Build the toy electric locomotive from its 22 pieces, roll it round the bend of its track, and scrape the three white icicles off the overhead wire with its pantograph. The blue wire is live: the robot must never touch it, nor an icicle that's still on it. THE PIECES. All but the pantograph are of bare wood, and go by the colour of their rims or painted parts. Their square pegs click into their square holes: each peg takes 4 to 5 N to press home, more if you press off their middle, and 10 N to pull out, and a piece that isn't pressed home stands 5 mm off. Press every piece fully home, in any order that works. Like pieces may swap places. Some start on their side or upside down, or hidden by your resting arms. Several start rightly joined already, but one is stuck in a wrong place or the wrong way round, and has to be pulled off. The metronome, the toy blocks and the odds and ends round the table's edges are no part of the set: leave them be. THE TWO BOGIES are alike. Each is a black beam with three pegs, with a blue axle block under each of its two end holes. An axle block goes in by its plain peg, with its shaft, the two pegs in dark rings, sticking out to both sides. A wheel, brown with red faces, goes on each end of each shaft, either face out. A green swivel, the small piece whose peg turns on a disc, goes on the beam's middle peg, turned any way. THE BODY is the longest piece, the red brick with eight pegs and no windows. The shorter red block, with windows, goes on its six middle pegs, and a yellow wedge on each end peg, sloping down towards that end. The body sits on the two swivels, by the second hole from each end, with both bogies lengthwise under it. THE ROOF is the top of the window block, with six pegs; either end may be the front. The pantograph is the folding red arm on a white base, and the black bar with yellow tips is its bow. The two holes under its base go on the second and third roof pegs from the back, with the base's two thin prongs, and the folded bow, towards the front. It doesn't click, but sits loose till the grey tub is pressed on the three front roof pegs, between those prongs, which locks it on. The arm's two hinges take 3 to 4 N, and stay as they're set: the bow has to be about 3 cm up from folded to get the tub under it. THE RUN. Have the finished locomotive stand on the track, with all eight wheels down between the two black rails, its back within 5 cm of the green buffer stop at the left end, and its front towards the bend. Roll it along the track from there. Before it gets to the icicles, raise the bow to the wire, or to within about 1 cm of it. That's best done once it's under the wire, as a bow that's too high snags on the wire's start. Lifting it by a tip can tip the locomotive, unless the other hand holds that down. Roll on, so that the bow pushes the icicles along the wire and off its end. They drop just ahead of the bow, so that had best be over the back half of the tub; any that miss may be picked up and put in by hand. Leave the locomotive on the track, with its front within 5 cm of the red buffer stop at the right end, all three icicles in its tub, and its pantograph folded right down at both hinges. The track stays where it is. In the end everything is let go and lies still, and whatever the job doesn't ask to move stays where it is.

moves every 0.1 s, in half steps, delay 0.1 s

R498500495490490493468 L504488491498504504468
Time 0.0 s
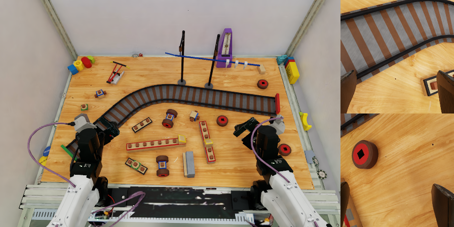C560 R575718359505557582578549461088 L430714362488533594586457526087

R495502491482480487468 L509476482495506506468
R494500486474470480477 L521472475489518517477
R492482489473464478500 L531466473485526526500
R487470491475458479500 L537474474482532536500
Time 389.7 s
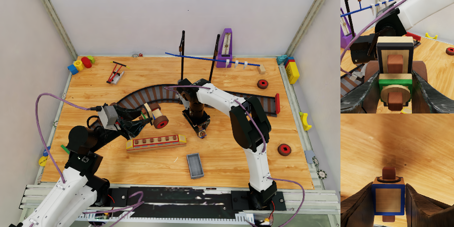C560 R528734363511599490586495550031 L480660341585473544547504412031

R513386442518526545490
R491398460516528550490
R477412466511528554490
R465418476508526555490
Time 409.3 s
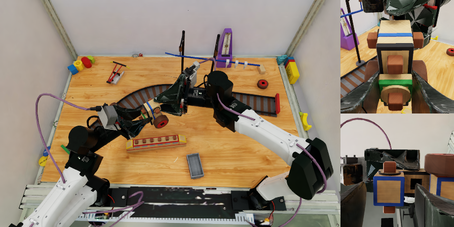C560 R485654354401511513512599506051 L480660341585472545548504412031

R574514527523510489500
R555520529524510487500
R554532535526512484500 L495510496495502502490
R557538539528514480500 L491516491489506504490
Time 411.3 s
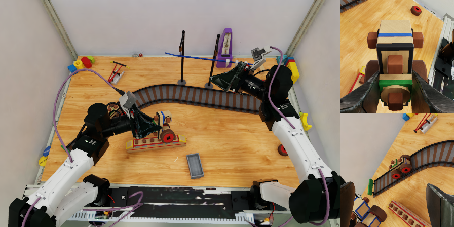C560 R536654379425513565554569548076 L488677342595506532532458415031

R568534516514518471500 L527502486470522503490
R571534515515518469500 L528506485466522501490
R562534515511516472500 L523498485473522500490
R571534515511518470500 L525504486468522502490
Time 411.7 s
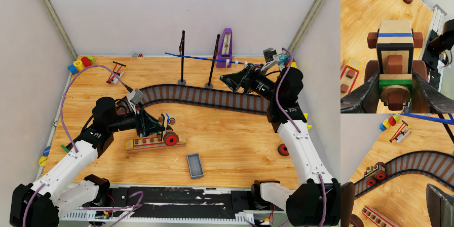C560 R547655382434514574566557549076 L491681342596513525528446421031

R573534511512518466500 L526504484466522501490
R564534509508516470500 L525498486471520499490
R572536508509518469500 L526504484466520501490
R574536508508518466500 L526506484464522500490
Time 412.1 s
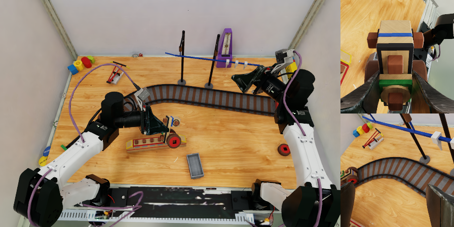C560 R558655383444514581578543546076 L494685343596519518526434429031

R565538508503516470500 L523496485470520498490
R573538505504518469500 L525500486465522498490
R574540503503518466500 L524502483462522499490
R568540502502516470500 L524496483468520498490
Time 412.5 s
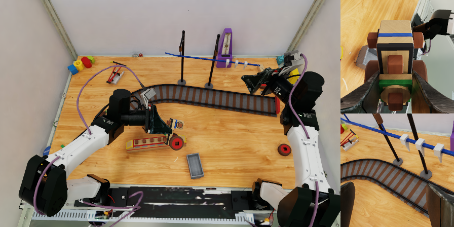C560 R568656384454515588587529541076 L497688343597524510525424440031

R574540503501518467500 L515490483477518497490
R577542502499518466500 L505482480487514496490
R571542501497516470500 L504474482492514494490
R578546500495518469500 L503474484495512493490
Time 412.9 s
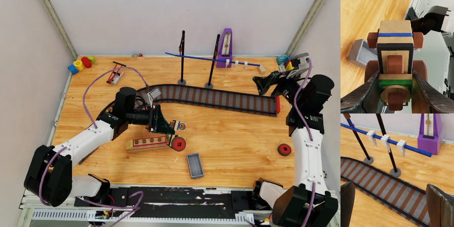C560 R580658384466516593594514532076 L499690343596527505525419447031

R580550501494518468500 L503476486496512494490
R578550500493518470500 L503476486497512492490
R582560505490518471500 L503476486497512492490
R582568509485516472500 L503476486497512492490
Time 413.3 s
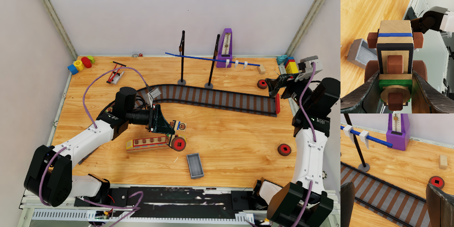C560 R591659384478517596597498523076 L499690343596527505525418448031

R588576512482516473500 L503476486499512493490
R583590521477514478500 L504476487499512493490
R574594527475510483500 L503476486499512493490
R566598533473508487500 L504476487499512493490
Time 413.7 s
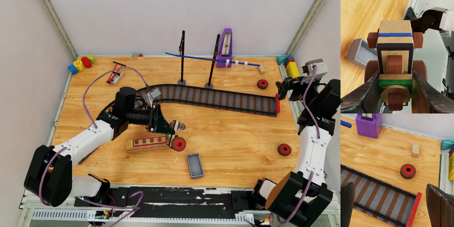C560 R603667385489523597598487514076 L499690343596527505525418448031

R554600540472504493500 L503476486499512493490
R544596542474502498500 L503476486499512493490
R535588546475500501500 L503476486499512493490
R524554537484498501500 L503476486499512493490
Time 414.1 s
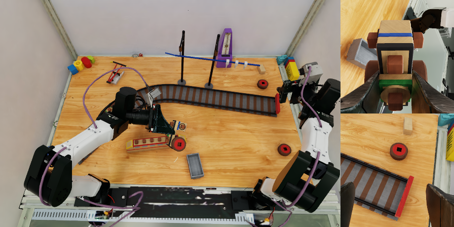C560 R610683391492537593598488513076 L499690343596527505525418448031

R522546542485498499500 L504476487499512493490
R520548545485498499500 L504478488499512493490
R522564555481496502500 L503482490498510495490
R512558544483496503500 L502490492497508496490
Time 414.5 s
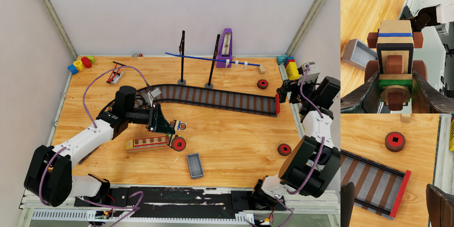C560 R615692396492543590599490513076 L500688342597525502522418447031

R508560546480496504500 L501492494499506497490
R508554553479496501500 L501494494
R509560569477496502500 L500494496
R505556549479496503500 L500494496
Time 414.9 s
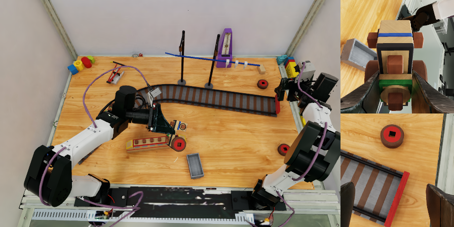C560 R617700403491550586599493514076 L500688342597524502521418447031

R500560549474498503500 L500494496
R499556555470498501500 L500494496
R502554577469498500500 L500494496
R497550556473498500500 L500496496
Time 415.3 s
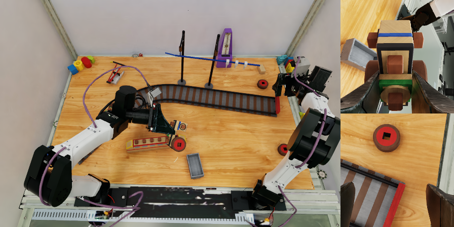C560 R618707412491558581599495514076 L500688341597524501521418447031

R490556548468500502500
R484552550464500500500
R485544571465500498500
R482544551470500498500
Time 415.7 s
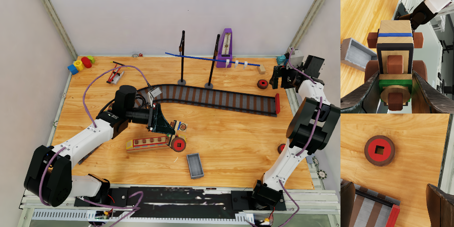C560 R619711424492565575599495514076 L500687341597523500519417447031

R476556531466500501500
R477558515464502500500
R480550523469502500500
R474548521471500499500
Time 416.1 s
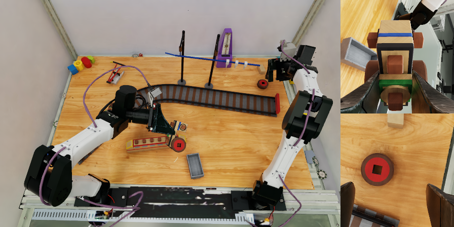C560 R617715432494572569599494514076 L500687341597523499519417448031

R473546509473500500500
R479546501477502502500
R484544497480502504500
R485544495483502503500
